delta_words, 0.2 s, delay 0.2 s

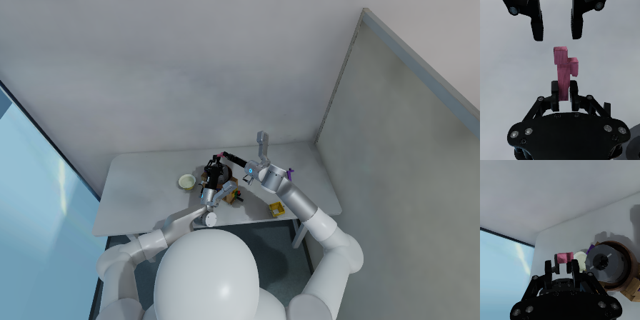R -37 785 655, -61 36 70, 67 71 22, 25. L -91 834 680, 17 -43 89, 65 73 23, 13. Camera 1142, 1 78 63, 100 -1 0

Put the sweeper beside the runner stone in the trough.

R left 9 down 6 away 9 tipaway 0 open 1 L right 0 tipaway 0 close 13
